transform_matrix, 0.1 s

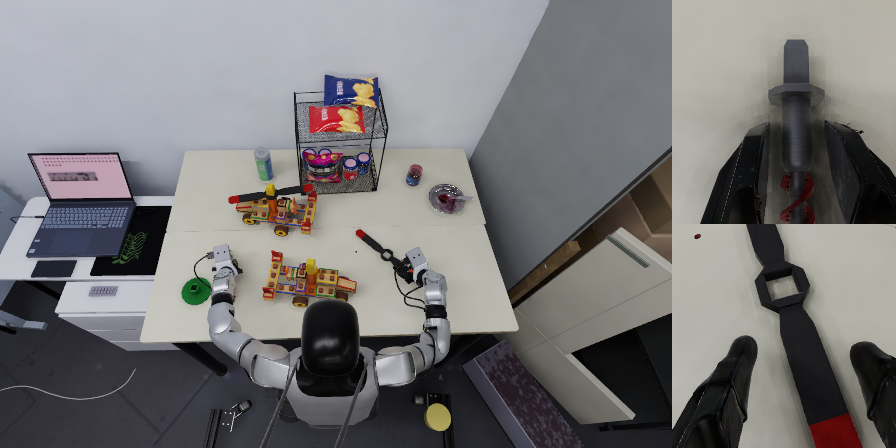R 375 -248 48, 67 38 -64, 49 -87 -1, 51. L 400 359 16, 71 18 -68, 25 -97 1, 30. Camera -157 8 1169, 53 -2 -85, -1 -100 2
right matrix: 0.558 0.493 0.667 0.375 0.311 -0.870 0.383 -0.248 0.769 -0.007 -0.639 0.048; gripper: 0.051
left matrix: 0.656 0.250 0.712 0.400 0.173 -0.968 0.180 0.359 0.734 0.006 -0.679 0.016; gripper: 0.030

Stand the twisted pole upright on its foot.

right matrix: 0.558 0.495 0.666 0.375 0.311 -0.869 0.385 -0.248 0.769 -0.008 -0.639 0.048; gripper: 0.052
left matrix: 0.655 0.243 0.715 0.402 0.163 -0.970 0.181 0.361 0.738 -0.002 -0.675 0.018
